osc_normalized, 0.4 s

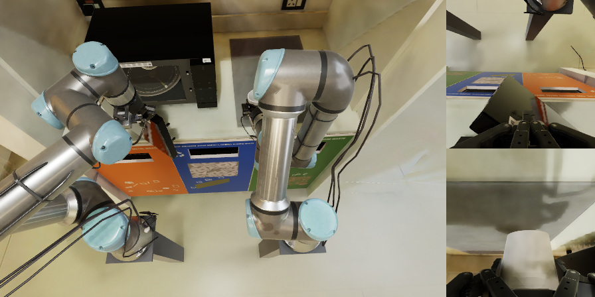R 540 -199 81, 91 2 -42, -2 100 0, 76. L 323 218 270, 16 0 -99, -2 100 0, 0. Camera -131 -36 921, 47 -1 -88, -4 -100 -2

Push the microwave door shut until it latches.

[-0.002, 0.013, -0.135, 0.000, 0.000, 0.000, 0.17, 0.571, -0.271, -0.014, 0.014, -0.219, 0.000, 1.00]
